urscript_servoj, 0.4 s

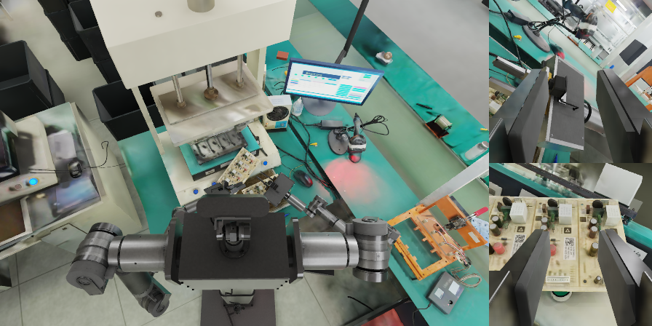R joints 118 -59 -147 -76 10 -25 7, 460 -119 114, 64 77 7, 69 -61 39, 24. L joints -67 -99 130 -122 -37 40 14, 361 -22 220, 46 -88 -7, -64 -39 66, 23. Camera -172 -17 1401, 48 -2 -88, -1 -100 1
servoj([2.0552, -1.0354, -2.5714, -1.3256, 0.1779, -0.4425, 0.1286]) # right
rq_move(178) # right
servoj([-1.1620, -1.7348, 2.2759, -2.1322, -0.6480, 0.6951, 0.2503]) # left
rq_move(181) # left

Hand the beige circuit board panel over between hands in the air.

servoj([2.1520, -1.1707, -2.5937, -1.1841, 0.0846, -0.4413, 0.2163]) # right
rq_move(179) # right
servoj([-1.1247, -1.7005, 2.3567, -2.1417, -0.5325, 0.5735, 0.2779]) # left
rq_move(182) # left
